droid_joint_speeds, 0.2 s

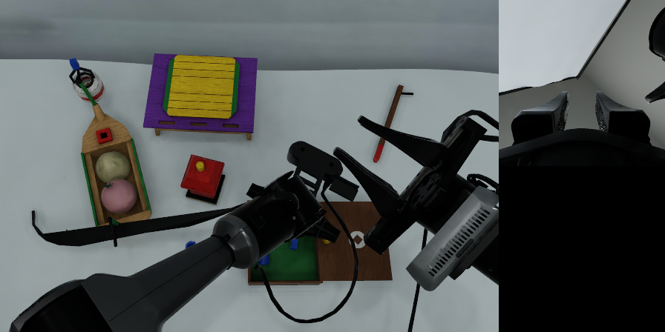R joints 8 80 -44 -54 -61 13, 333 -74 424, 52 84 16, -69 52 -51, 30. L joints -47 130 -96 7 49 -24, 347 -45 105, 22 -11 -97, 45 89 0, 10. Camera 163 18 791, 36 2 -93, 6 -100 0

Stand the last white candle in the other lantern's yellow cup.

[0.00, 0.00, 0.00, 0.00, 0.00, 0.00, 0.70, -0.02, 0.10, 0.02, 0.09, -0.14, -0.17, 1.00]
